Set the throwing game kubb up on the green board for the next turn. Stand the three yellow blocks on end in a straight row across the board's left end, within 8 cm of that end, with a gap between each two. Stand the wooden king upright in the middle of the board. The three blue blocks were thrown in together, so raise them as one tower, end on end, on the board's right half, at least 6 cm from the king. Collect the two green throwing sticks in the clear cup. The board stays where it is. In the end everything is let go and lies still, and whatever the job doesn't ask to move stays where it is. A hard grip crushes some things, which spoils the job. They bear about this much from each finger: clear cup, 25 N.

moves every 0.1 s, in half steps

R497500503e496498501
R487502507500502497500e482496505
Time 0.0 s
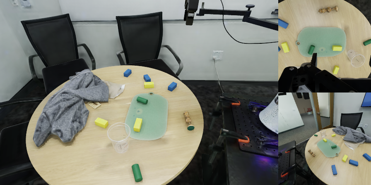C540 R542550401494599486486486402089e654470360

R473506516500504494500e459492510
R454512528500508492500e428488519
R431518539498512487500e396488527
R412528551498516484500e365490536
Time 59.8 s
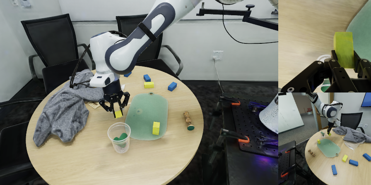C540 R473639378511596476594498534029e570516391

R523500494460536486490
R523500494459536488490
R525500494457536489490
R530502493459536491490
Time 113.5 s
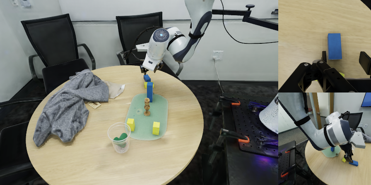C540 R512643471487585551595496530060e581505399

R493536493506494511500
R493538493506494511500
R493540493504494510500
R496536490502496507500
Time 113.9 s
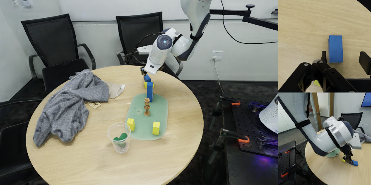C540 R511645472484581556595497532060e577508395

R496530487497496506500
R498526487493498504500
R501522487492498503500
R503522486492500503500
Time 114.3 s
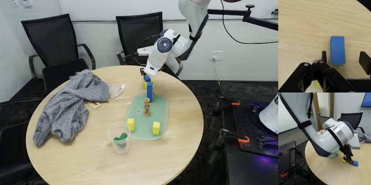C540 R510646472482580557594498533060e575510394

R504522484492500503500
R504520487492500503500
R503514491
R499506496
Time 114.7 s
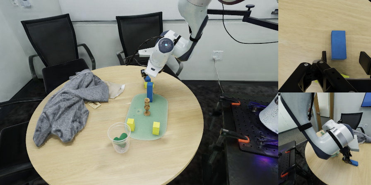C540 R511649470481582554594500533060e574511395

hold
hold
hold
hold
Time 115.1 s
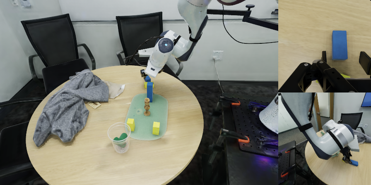C540 R511649471481582554594500533060e574513395

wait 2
R497518511e493518507
R491556530e481558523
R488578538e476578530
R489570534e481570529
R490552524
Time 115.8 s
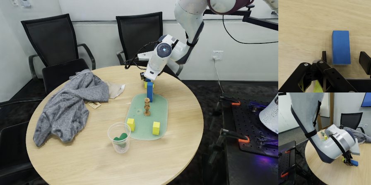C540 R510656473482582555594499533060e572518397

R492526517
R492508511
R494500509
R497500506
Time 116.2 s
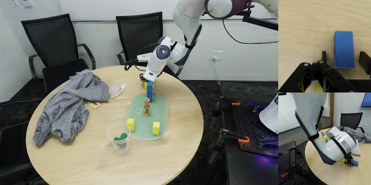C540 R509659475481582554594500534060e571521398

R501502504
R503504503
R500504500
hold
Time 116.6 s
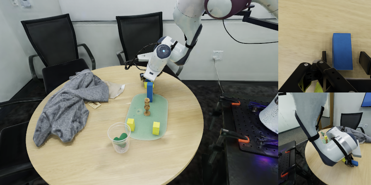C540 R509659476481582554594500533060e571522399

R497502497
R497500497
hold
hold
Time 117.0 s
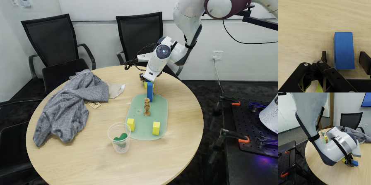C540 R509659475481582554594500533060e571522399

hold
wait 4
R501500499501498499460
R503500500501498499460
R503500500501498499460
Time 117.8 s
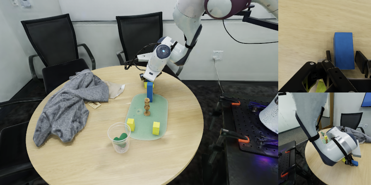C540 R509659475481582554594501533042e571522399

R503500500501498499460
R503500500501498499463
R503500500501498499471
R501462499496500496471
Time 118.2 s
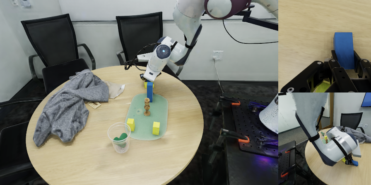C540 R509659476481582554594500534030e572521399

R501452499494502497471
R504410496487506496490
R513414490487506496490
R520400480477510492490
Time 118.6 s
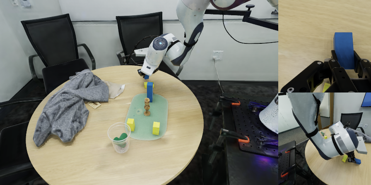C540 R506651477482584551595501533030e576516401

R526416473479510490490
R529402459466512486490
R530394440457514486490
R530384423449514484490
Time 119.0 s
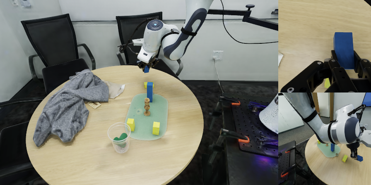C540 R506638474489592538597501526030e588505406

R530386406446514484490
R530398395445514485490
R527424395443514487490
R524448403445514488490
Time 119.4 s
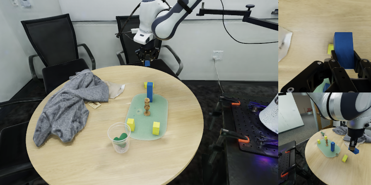C540 R508622463497599513598501517030e598496407

R520466416443516489490
R513474429443516492490
R506478433442516494490
R498480434442518497490
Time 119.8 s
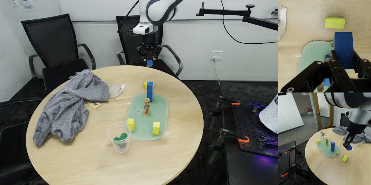C540 R511617453502599487600499509030e602495409

R493486432441518498490
R489488431439518499490
R489490428438516501490
R488490429439516502490
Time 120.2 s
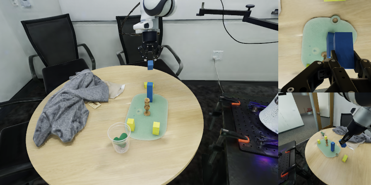C540 R512614443501592461600499500030e603499414

R488492427438516504490
R488492424439518505490
R488494427441516506490
R488494432446514506490
